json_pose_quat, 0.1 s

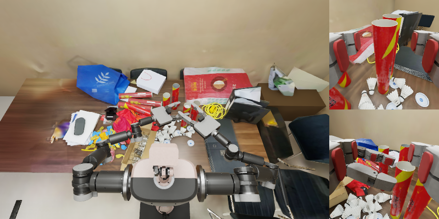R 531 -146 404, 77 62 -15, 62 -79 -6, 106. L 591 -136 313, 50 -82 -28, -85 -52 -1, 106. Camera -163 -5 1462, 55 1 -84, 2 -100 0
{"right": {"position": [0.531, -0.146, 0.404], "rotation": [0.234, -0.723, -0.230, -0.608], "gripper": 0.106}, "left": {"position": [0.591, -0.136, 0.313], "rotation": [0.291, 0.695, -0.394, 0.526], "gripper": 0.106}}

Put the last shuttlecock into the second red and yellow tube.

{"right": {"position": [0.532, -0.148, 0.402], "rotation": [0.232, -0.725, -0.228, -0.607]}, "left": {"position": [0.577, -0.114, 0.327], "rotation": [0.291, 0.704, -0.393, 0.516]}}
